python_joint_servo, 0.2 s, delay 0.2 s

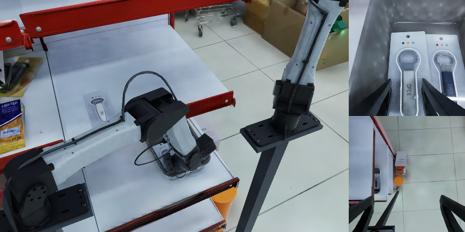R joints -40 91 111 -88 -17 -37, 277 -481 647, 46 0 -89, 0 -100 0, 98. L joints -73 183 111 -6 -43 -72, 243 -90 38, 69 6 -72, 6 -100 -3, 45. Camera -377 169 915, 66 -29 -70, -40 -92 0
right.servo_j([-0.705, 1.586, 1.929, -1.535, -0.302, -0.650])
right.gripper.move(0.098)
left.servo_j([-1.274, 3.201, 1.937, -0.110, -0.748, -1.251])
left.gripper.move(0.045)

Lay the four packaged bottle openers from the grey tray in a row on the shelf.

left.servo_j([-1.259, 3.253, 2.004, -0.089, -0.780, -1.218])
left.gripper.move(0.046)
